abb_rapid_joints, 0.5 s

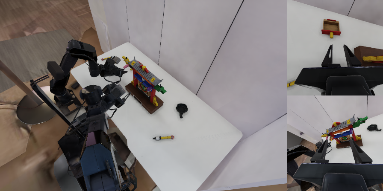R joints 67 81 -46 -14 -47 49, 238 -82 336, 93 28 -24, 12 -85 -52, 69. L joints -19 129 -32 -67 18 -22, 440 230 69, 86 1 -51, 11 -98 17, 37. Camera 30 -471 900, 37 43 -82, 76 -65 0
T_ROB_R: MoveAbsJ [67.0,81.3,-46.2,-13.9,-47.3,49.0], vmax, fine, tool0;
T_ROB_R: g_MoveTo 69.4;
T_ROB_L: MoveAbsJ [-19.3,129.5,-32.2,-67.3,17.6,-21.9], vmax, fine, tool0;
T_ROB_L: g_MoveTo 36.8;

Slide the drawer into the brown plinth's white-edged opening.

T_ROB_R: g_MoveTo 70.0;
T_ROB_L: MoveAbsJ [-16.8,136.3,-41.2,-63.8,19.4,-15.4], vmax, fine, tool0;
T_ROB_L: g_MoveTo 37.7;
